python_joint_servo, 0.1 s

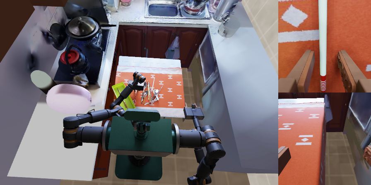R joints 65 -90 74 128 -27 -35 -158, 358 -424 88, 94 1 -34, 1 -100 -2, 72. L joints -126 -130 113 -57 14 106 -34, 510 56 15, 1 -1 -100, -9 -100 1, 22. Camera -177 9 1243, 48 1 -88, 4 -100 1
right.servo_j([1.131, -1.567, 1.287, 2.233, -0.469, -0.619, -2.759])
right.gripper.move(0.072)
left.servo_j([-2.205, -2.268, 1.980, -0.994, 0.251, 1.858, -0.598])
left.gripper.move(0.022)

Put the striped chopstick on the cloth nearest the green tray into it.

right.servo_j([1.125, -1.568, 1.292, 2.227, -0.469, -0.607, -2.759])
left.servo_j([-2.202, -2.269, 1.984, -0.986, 0.257, 1.854, -0.607])
left.gripper.move(0.015)
